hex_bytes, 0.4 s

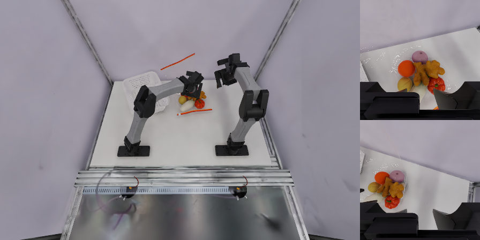R 268 784 728, -19 83 52, 94 1 33, 73. L 57 842 695, 15 78 61, 97 2 -26, 74. Camera 955, -2 86 51, 100 2 0

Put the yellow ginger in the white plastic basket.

80080080080080080002A78E8239A27FD7F9801000
